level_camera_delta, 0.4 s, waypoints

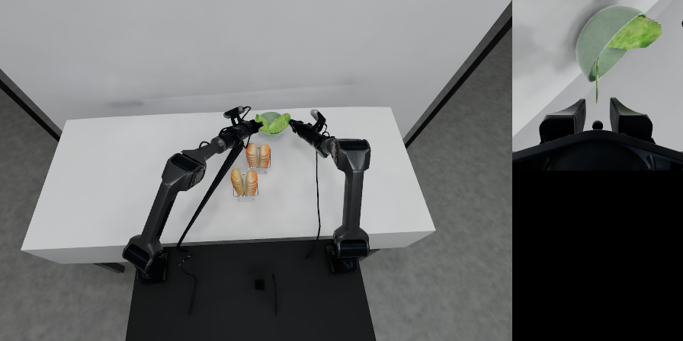R 172 966 767, -46 38 80, -69 -72 -6, 27. L -11 961 751, 33 61 72, -87 49 -2, 30. Camera 1071, 0 87 48, 100 -1 0

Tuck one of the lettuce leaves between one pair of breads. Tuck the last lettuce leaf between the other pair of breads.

R480518539501502501499 L517527534501500499499
